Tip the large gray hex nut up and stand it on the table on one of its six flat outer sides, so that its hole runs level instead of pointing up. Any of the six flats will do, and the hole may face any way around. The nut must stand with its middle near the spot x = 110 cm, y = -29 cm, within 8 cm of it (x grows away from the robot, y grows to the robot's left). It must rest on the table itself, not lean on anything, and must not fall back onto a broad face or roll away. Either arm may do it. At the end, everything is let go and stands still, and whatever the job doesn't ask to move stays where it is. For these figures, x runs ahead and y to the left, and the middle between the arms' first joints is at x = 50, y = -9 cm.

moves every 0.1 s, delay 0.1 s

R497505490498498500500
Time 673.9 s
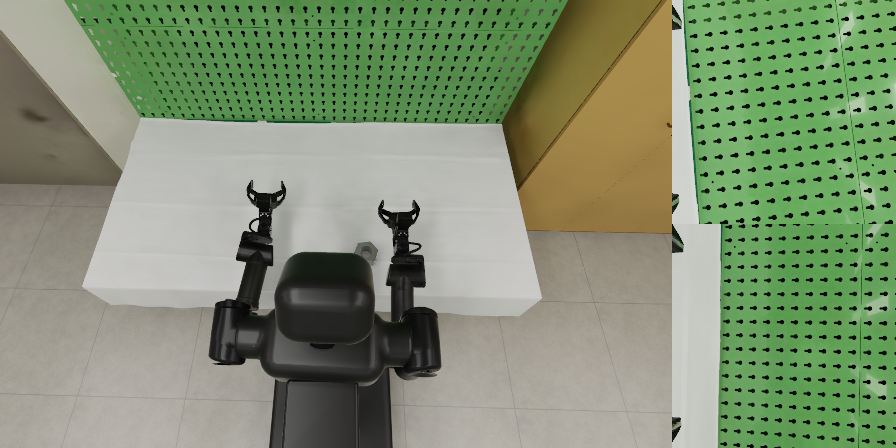C563 R558799435502502600600499498105e555802291 L434802458498492600599512503105e425799317

R493510479497495499500
R491515471496493498500e526498470
R490518468494493498500e534495468
R489518468494493498500
R488517469495492498500
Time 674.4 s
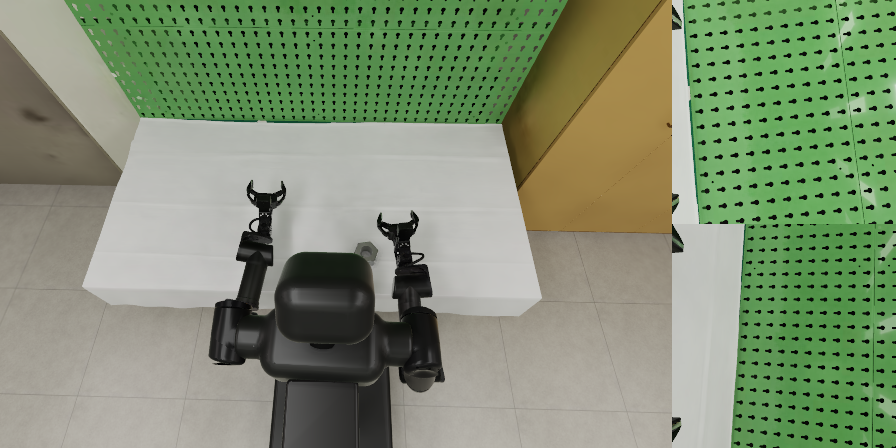C563 R555804424493508599600497507105e563801282 L434802458498492600599512503105e425799317

R489519468494492498500e529489472
R490518469494492498500e533487475
R488519469494491498500
R487520469494491498500
R489520470494491498500
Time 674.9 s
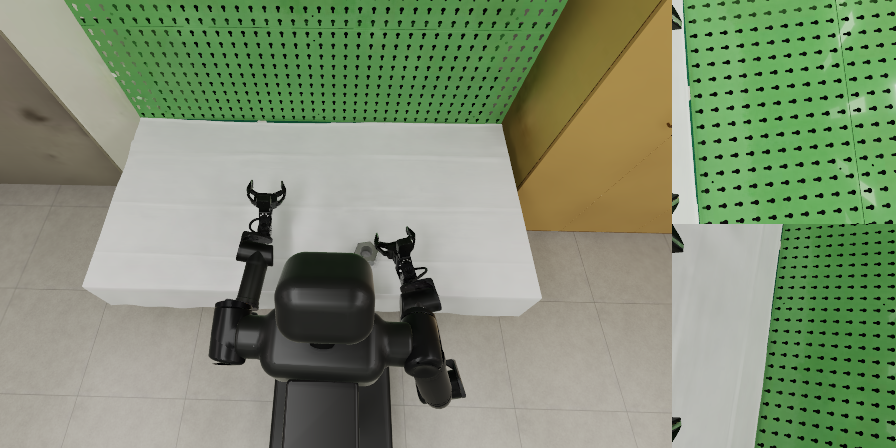C563 R549814407478519596597495524105e575796268 L434802458498492600599512503105e425799317

R490520470493491498500
R490521470493491498500
R490521472493491498500
R490522473493490498500e518487489
R489523473492489498500
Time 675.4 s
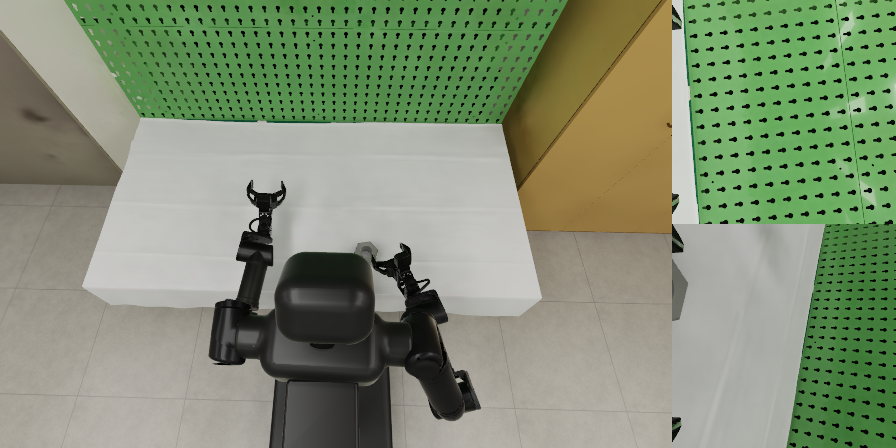C563 R544823394464530589592496539105e581791261 L434802458498492600599512503105e425799317

R490521476493490498500
R492519481494492498500
R493518485494493498500
R494516487495493499500
R495513489496494499500
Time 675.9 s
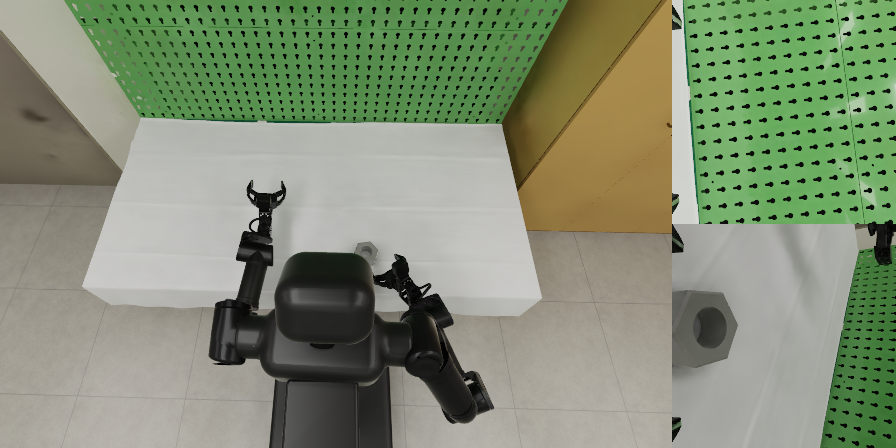C563 R540832384452540578585497553105e588786259 L434802458498492600599512503105e425799317

R496510492497496499500
R497506495498498499500
R498506496498498499500
R498507495498497500500
R498507495498496500500
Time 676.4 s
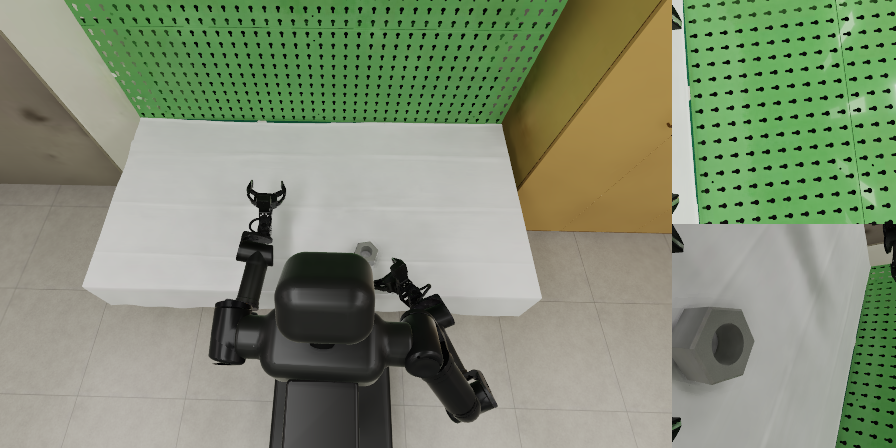C563 R539837380448544573581499558105e590785260 L434802458498492600599512503105e425799317

R498507496498497499500
R497506497498497499500
R498505497
R500503499
hold
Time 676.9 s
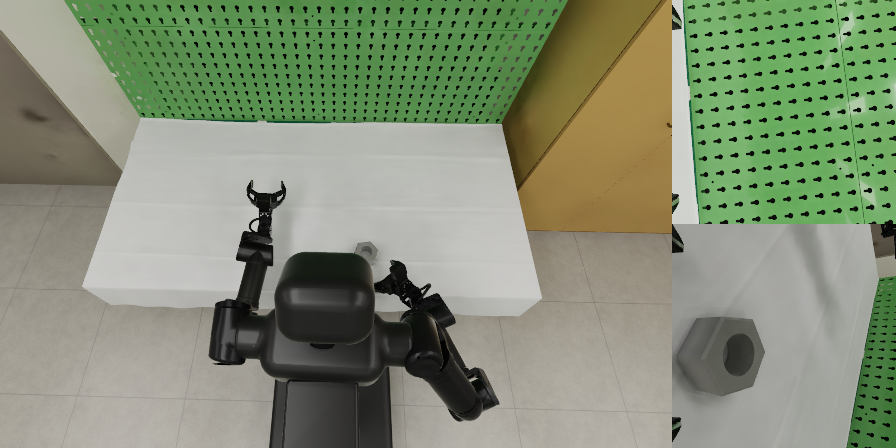C563 R538839379446547570579500561105e591785262 L434802458498492600599512503105e425799317

hold
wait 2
R500505512
R500511525
R494514532500499500500
R488514530
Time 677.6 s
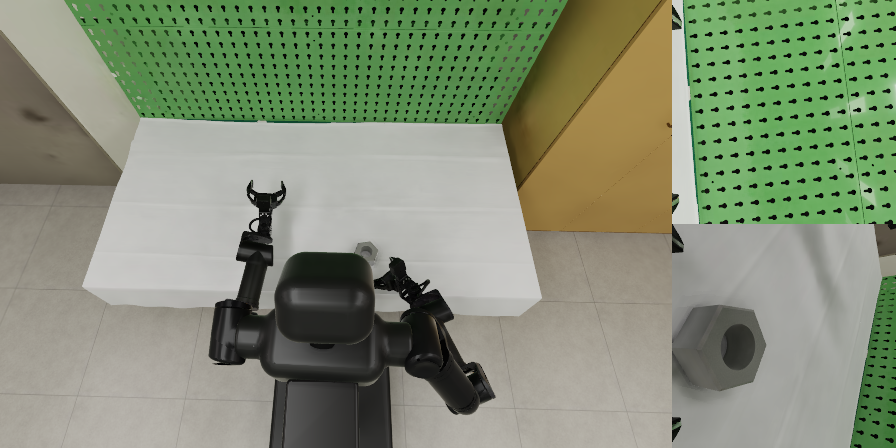C563 R538843384445547569578500562105e590788266 L434802458498492600599512503105e425799317

R488512527
R492506515
R493505512
R491507512
R490506512
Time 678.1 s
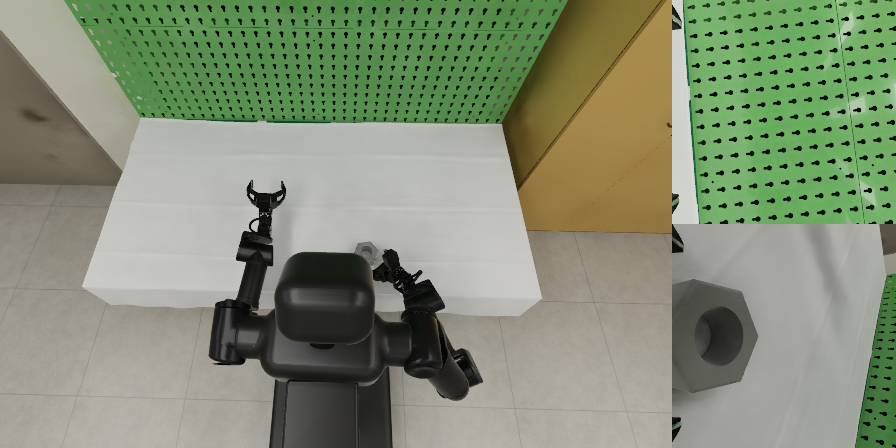C563 R533848394445548569578500563105e585793276 L434802458498492600599512503105e425799317

R492504510
R494503508
R495503507
R495503506
R495503506
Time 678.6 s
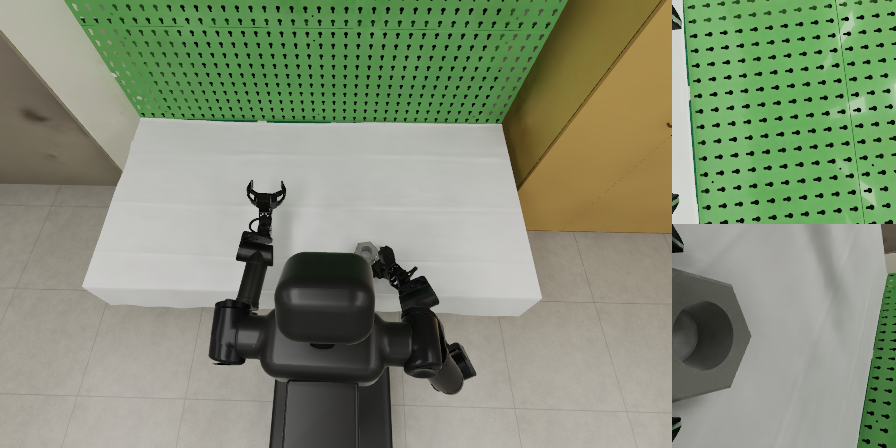C563 R530850398445547569578500563105e582795280 L434802458498492600599512503105e425799317

R495503506
R495502505
R497501503500500500467
R498500501500500500467
R499499500500500500475
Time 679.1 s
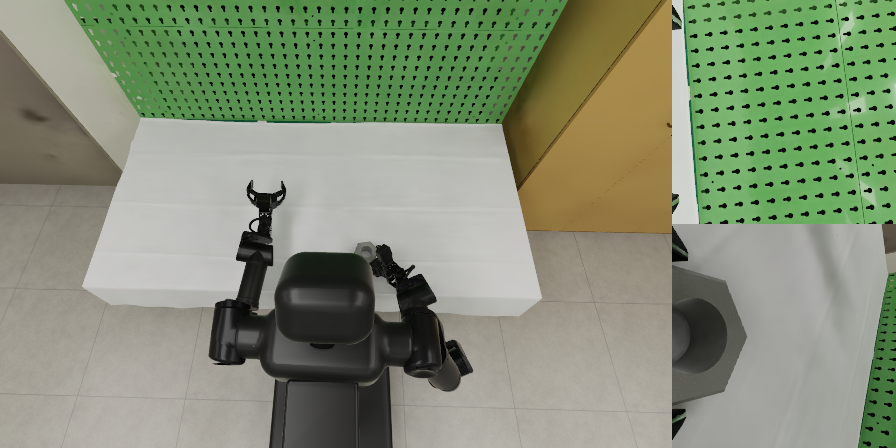C563 R529852400445547569578500563092e581796282 L434802458498492600599512503105e425799317

R499500500500500501487
R499500500500500501487
R499500500500500500487
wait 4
R502487503500499498490
R503474506501498495490
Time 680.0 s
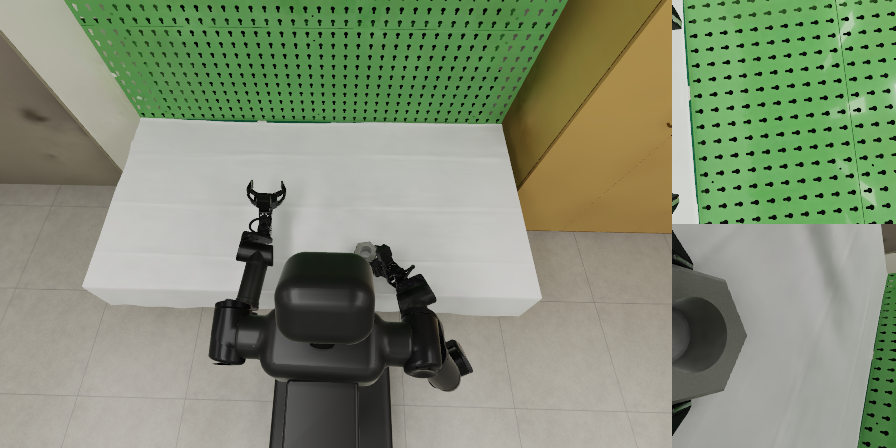C563 R528851400445548568578500563087e581796283 L434802458498492600599512503105e425799317

R506469511503495489490
R507473513503492485490
R507478514503491483490
R507481516504491483490
R507484517503491483490
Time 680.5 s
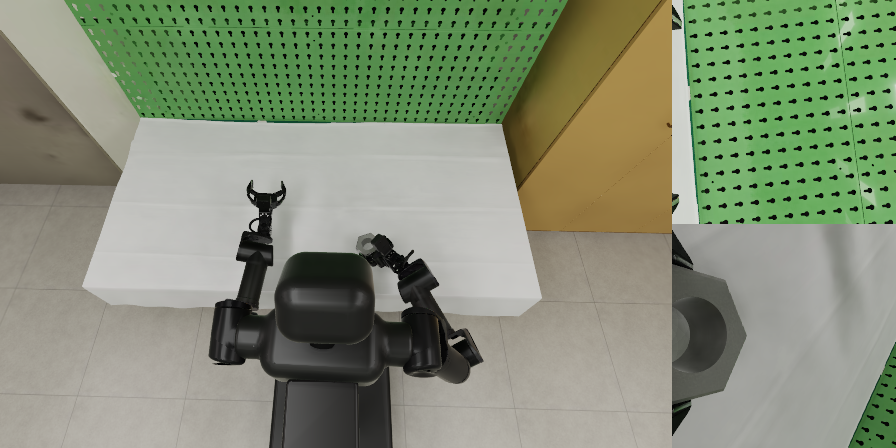C563 R531840405450559564566478572087e589791291 L434802458498492600599512503105e425799317

R507485517503491483490
R507485519503491483490
R508488520503491483490
R510489521503491483490
R512493521503491483490
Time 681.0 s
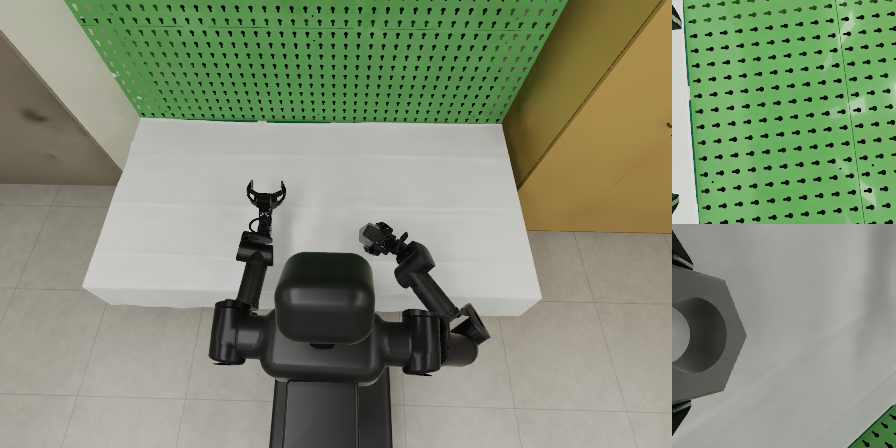C563 R534835413459569560547460579087e594786303 L434802458498492600599512503105e425799317

R511494521503492483490
R511495521503492482490
R511496521503491482490
R512498521502491483490
R511499521502492483490
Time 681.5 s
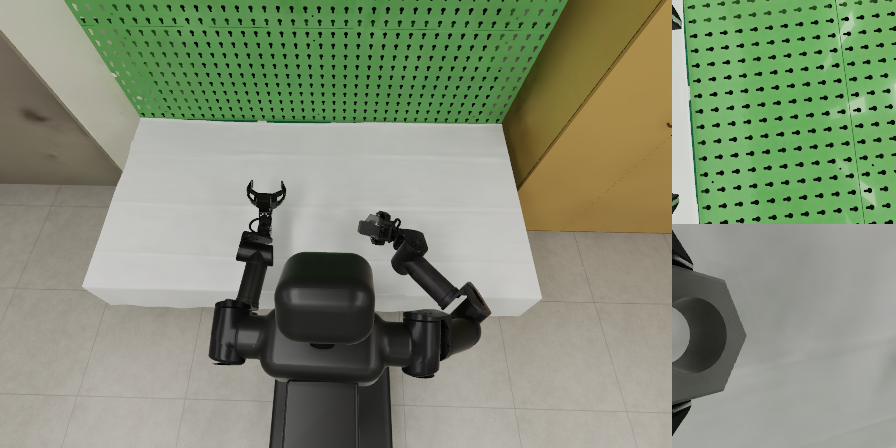C563 R540835423474578557516445582087e595779318 L434802458498492600599512503105e425799317

R511500521503492483490
R508502519503491483490
R509503518502491483490
R507504517502491483490
R507504517502492483490
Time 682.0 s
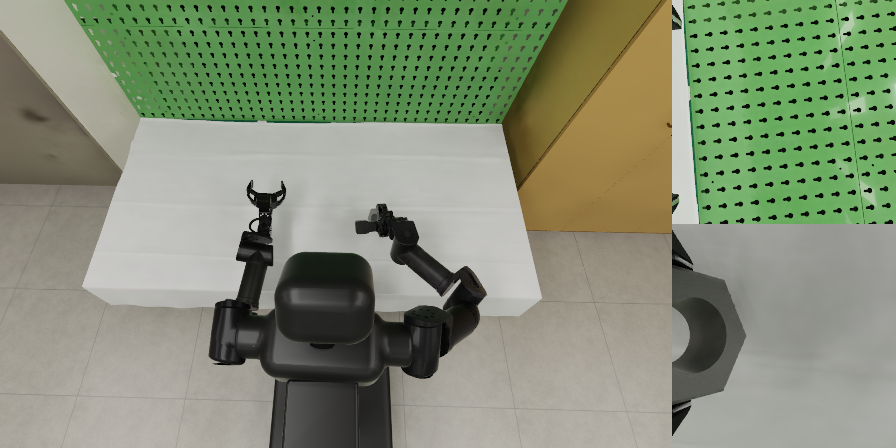C563 R544836432489580559488440579087e593775327 L434802458498492600599512503105e425799317

R506506514502492483490
R505506512502492485490
R504505508501495490490
R503504506501496491490
R502504505501495491490
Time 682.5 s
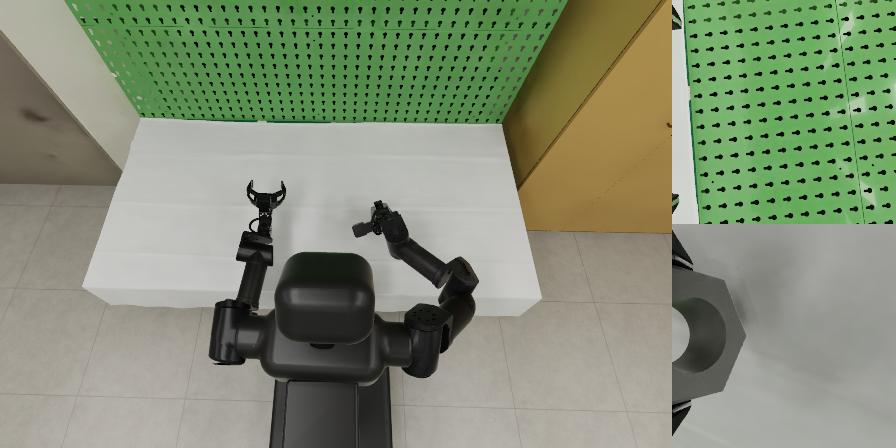C563 R547840437502579561464443574087e590772333 L434802458498492600599512503105e425799317

R502505504501495491490
R503504504501496492490
R502505503501496492490
R502506504501496492490
R501504502500497494490
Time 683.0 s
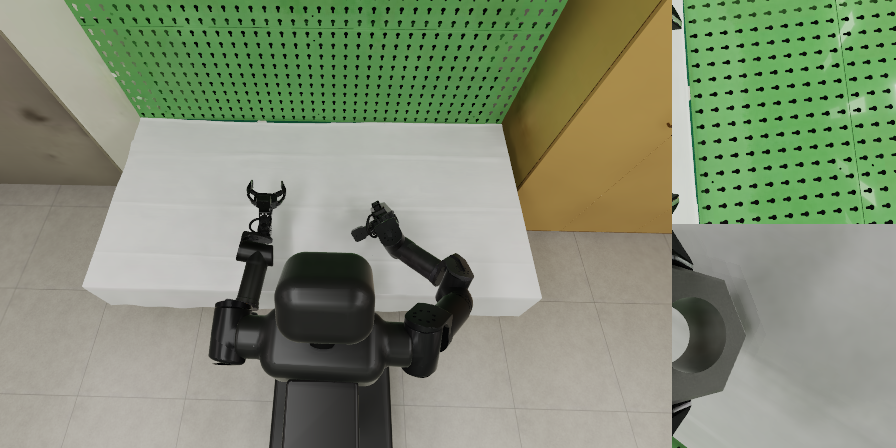C563 R548843439509577563449449569087e587772336 L434802458498492600599512503105e425799317

hold
hold
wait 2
R500504501
R500508501
R500509500
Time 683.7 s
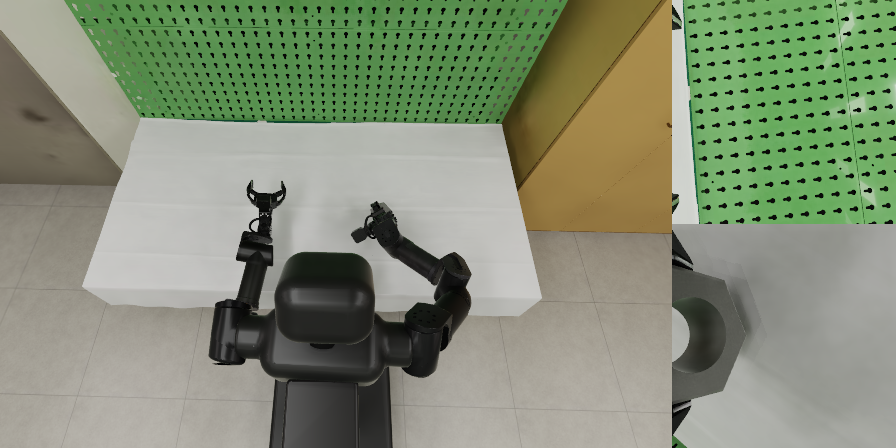C563 R548844440510576564447450569087e586772336 L434802458498492600599512503105e425799317

R500508498
R500507498
R499508499
R499506499
R499505499
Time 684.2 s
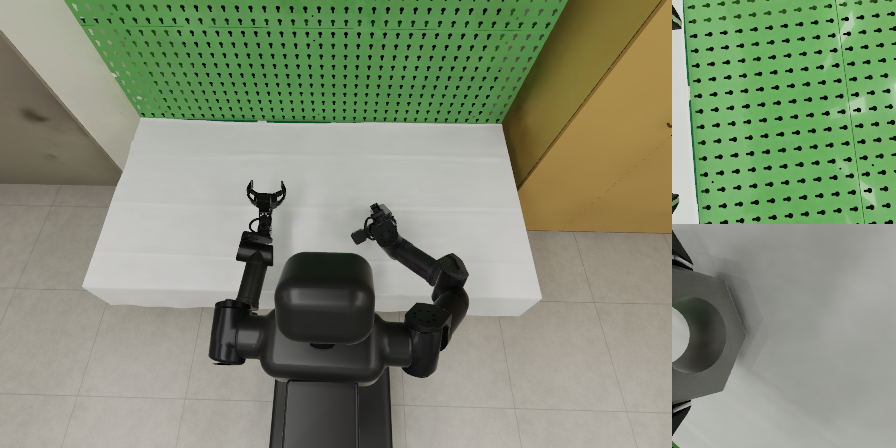C563 R548847440510576564447450569087e584773336 L434802458498492600599512503105e425799317

R499505499
R499504499
R500502499
hold
hold
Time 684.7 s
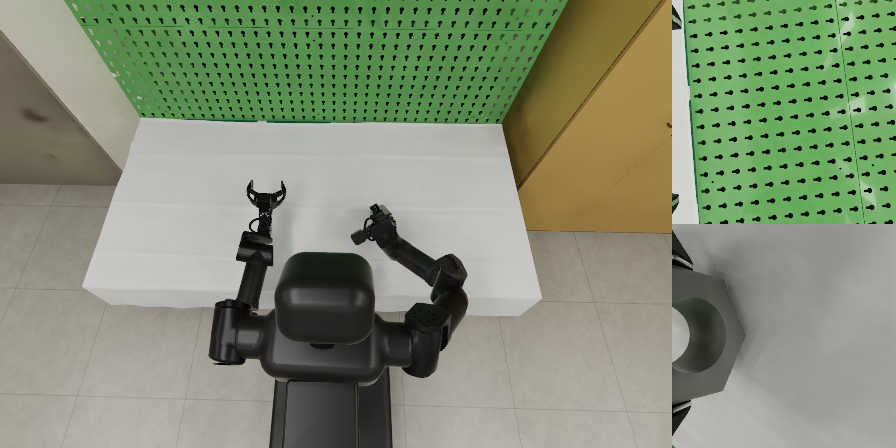C563 R548848440510576564447450569087e584774336 L434802458498492600599512503105e425799317

R500501499500499500519
R500501499500499500519
R501501499500500500516
R501501499500500500505
hold
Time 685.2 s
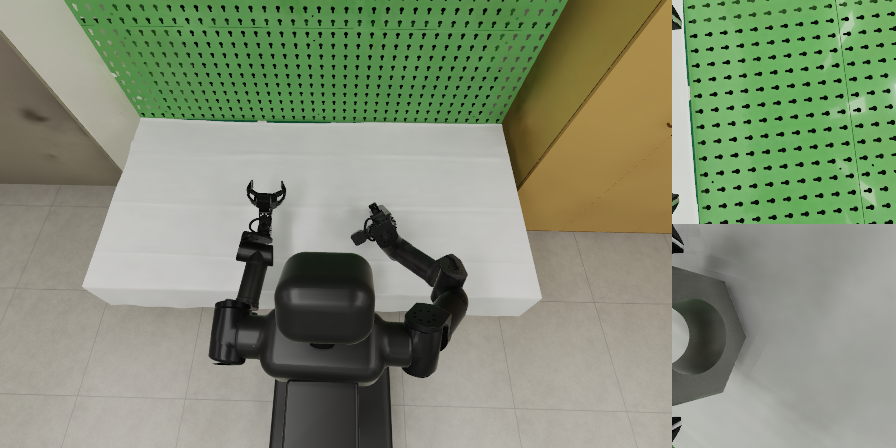C563 R548848440510576564447450568105e584773336 L434802458498492600599512503105e425799317

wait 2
R498493494
R497485489
R496474482
R496466477
R495461477
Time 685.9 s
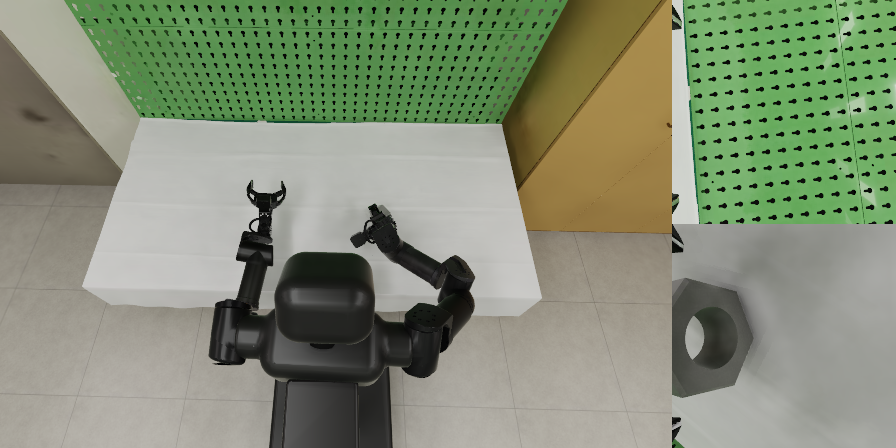C563 R547841434510577563447451569105e590772333 L434802458498492600599512503105e425799317

R495460479
R497465484
R498471489
R499483496
R500493500
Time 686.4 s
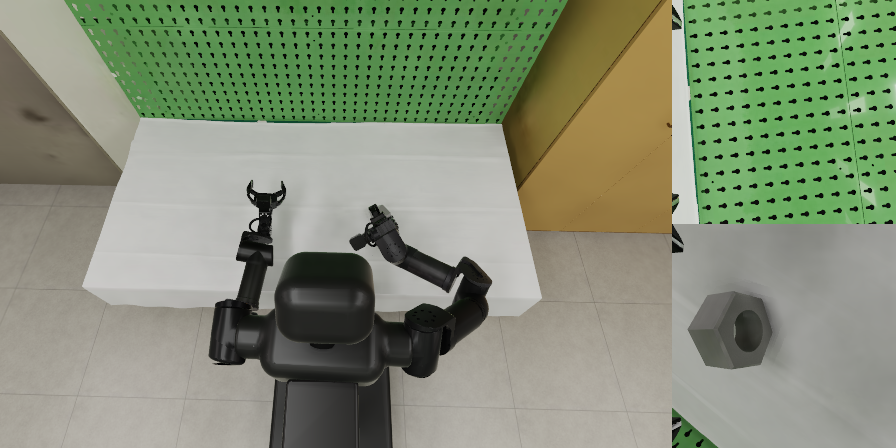C563 R545825424510577563446450568105e598768329 L434802458498492600599512503105e425799317

R501498501
R501498501
R501498501
R501498501
hold
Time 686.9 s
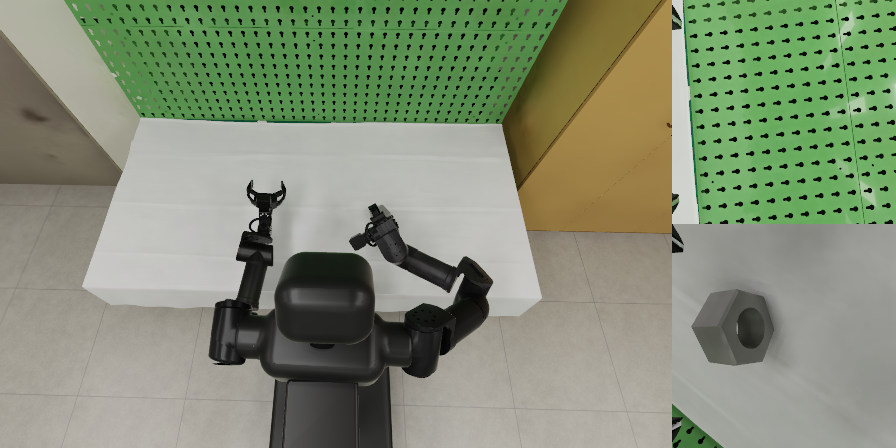C563 R545824424510577564447450568105e599767329 L434802458498492600599512503105e425799317

hold
hold
hold
hold
hold
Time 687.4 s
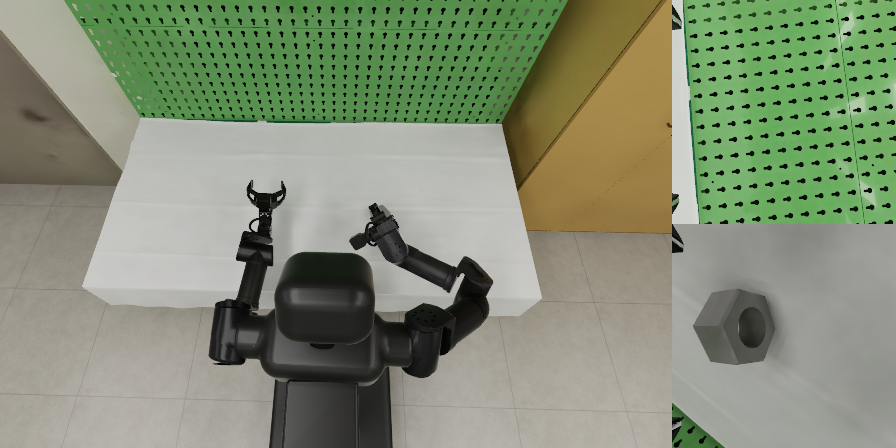C563 R545824424510576564447450568105e599767329 L434802458498492600599512503105e425799317

hold
hold
hold
hold
hold
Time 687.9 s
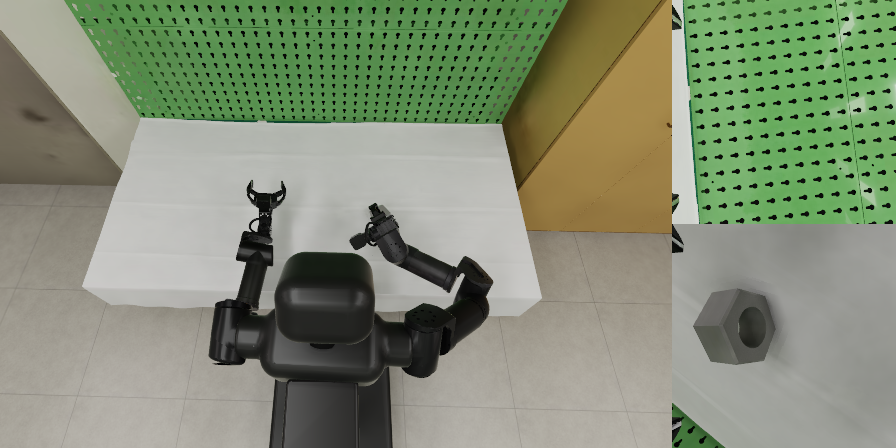C563 R545824424510576564447450568105e599767329 L434802458498492600599512503105e425799317

done
